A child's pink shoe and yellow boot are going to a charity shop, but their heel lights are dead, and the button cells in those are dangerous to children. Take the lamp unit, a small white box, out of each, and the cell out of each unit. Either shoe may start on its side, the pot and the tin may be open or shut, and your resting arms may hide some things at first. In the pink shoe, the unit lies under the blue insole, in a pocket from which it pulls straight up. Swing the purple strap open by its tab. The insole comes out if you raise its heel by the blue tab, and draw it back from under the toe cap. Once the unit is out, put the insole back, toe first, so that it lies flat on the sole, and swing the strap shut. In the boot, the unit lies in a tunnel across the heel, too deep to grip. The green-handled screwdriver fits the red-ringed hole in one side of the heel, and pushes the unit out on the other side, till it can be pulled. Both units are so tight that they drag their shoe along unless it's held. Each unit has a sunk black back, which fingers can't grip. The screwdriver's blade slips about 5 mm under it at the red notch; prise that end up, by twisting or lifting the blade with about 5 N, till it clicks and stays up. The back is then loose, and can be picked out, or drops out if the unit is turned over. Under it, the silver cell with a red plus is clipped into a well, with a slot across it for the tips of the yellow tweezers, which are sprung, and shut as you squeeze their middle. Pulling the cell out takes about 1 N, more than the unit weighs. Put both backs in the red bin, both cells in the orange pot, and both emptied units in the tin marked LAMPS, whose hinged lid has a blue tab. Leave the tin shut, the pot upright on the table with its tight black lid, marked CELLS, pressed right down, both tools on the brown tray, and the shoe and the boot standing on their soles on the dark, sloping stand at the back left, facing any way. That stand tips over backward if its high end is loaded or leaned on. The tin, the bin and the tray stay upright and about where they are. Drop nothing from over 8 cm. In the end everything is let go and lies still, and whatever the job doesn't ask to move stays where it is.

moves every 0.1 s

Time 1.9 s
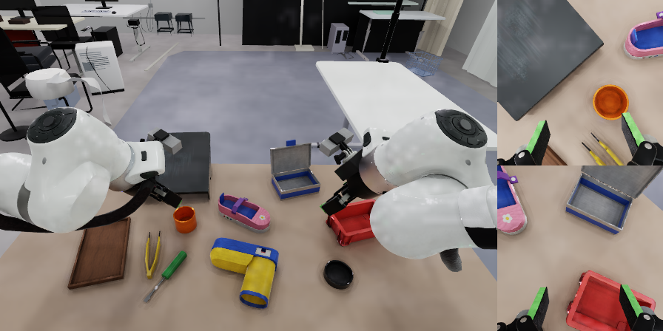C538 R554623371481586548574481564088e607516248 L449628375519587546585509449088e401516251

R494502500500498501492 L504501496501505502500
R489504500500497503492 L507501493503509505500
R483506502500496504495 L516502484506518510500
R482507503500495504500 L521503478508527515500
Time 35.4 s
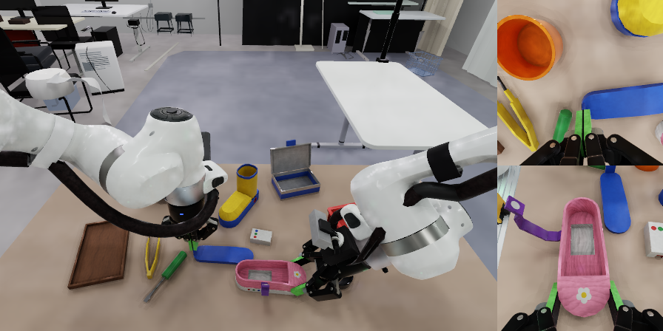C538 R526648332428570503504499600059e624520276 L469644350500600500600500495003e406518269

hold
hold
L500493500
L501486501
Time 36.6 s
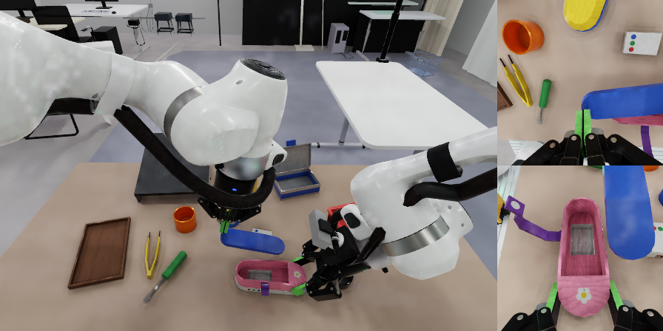C538 R526648332428570503504499600059e624520276 L488622343479598502598521495003e416519267

L496509464501500507498
L492512469501500504498
L495514485
L502514496
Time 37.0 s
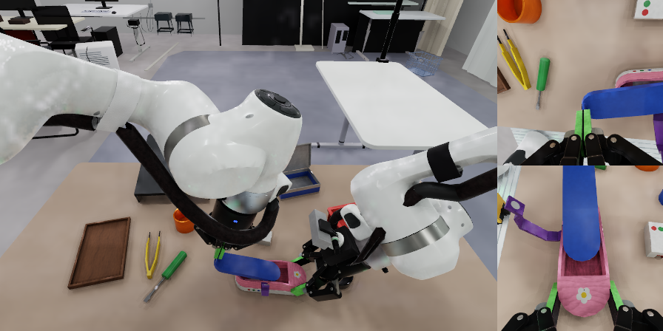C538 R526648332428570503504499600059e624520276 L486627333473596503596527496003e414518266

L504508501
L502503500
hold
hold
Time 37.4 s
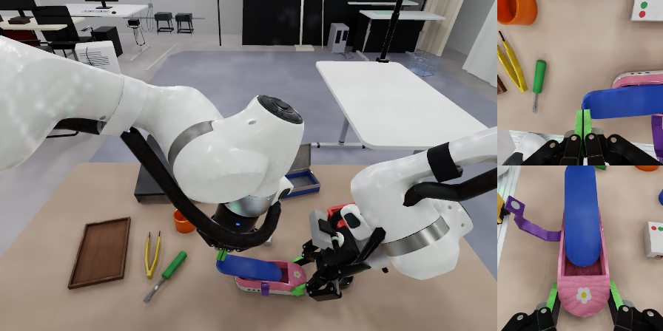C538 R526648332428570503504499600059e624520276 L487629333473596503596527496003e415519266

hold
hold
L508503500500500501498
L515505501500501502498
L524506501
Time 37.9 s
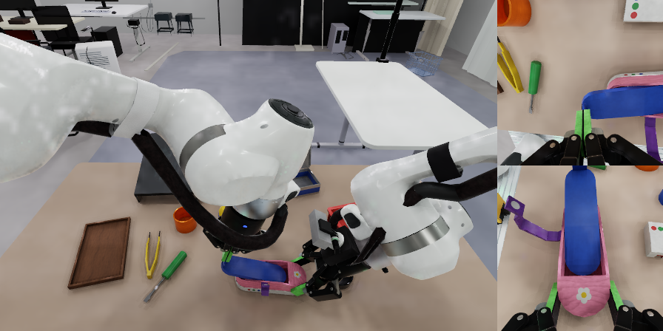C538 R526648332428570503504499600059e624520276 L491630333472596503596528495003e419520266

L526504500
L522502500
L517503500500500499498
L506511500500500492498
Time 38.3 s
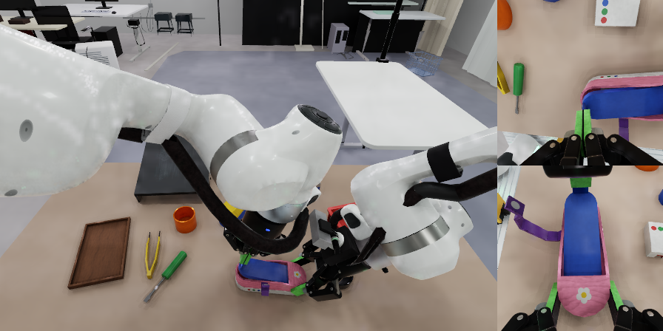C538 R526648332428570504504499600059e624520276 L500632333473596503596527495003e426521267

L496518501499501485498
L492521500499501482498
L494518500500501485498
L498512500500500491498
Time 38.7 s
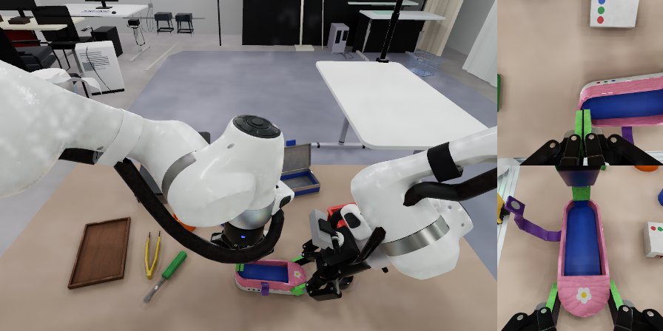C538 R526648332428570504504499600059e624520276 L497638333493600502600507494003e416519266

L499509500500500494498
L500504501500501498522
L500502500500500499522
L500501500500500500520
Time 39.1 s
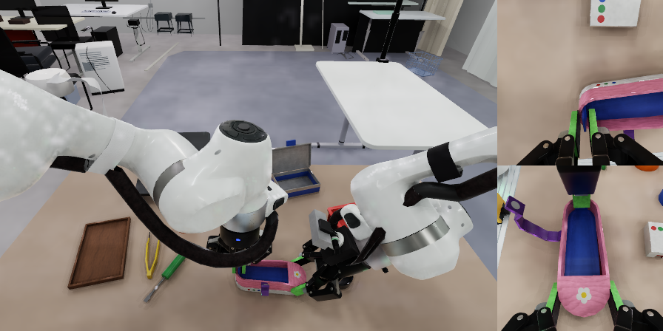C538 R526648332428570504504499600059e624520276 L497641333498600502600502494015e415519266

L500500501500500500509
hold
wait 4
L500491500
L500482500
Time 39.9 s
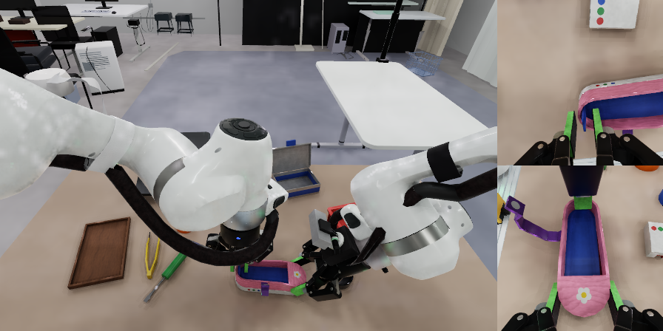C538 R526648332428570503504499600059e624520276 L497639333498600502600502494024e414519266

L505464489
L510453479
L518462465500500499476
L521479458500499499476
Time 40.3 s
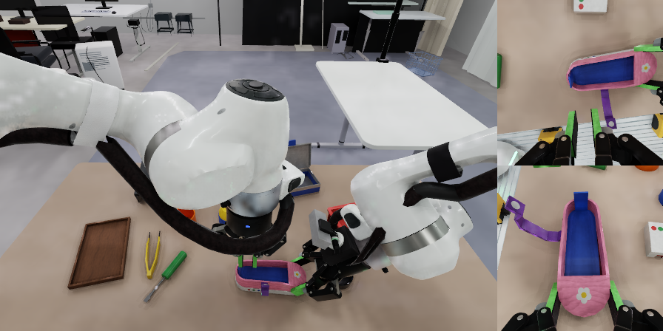C538 R526648332428570503504499600059e624520276 L503623323499600502600501494016e406517263

L522502456500499499479
L522508459500499500490
L513519478
L506526494
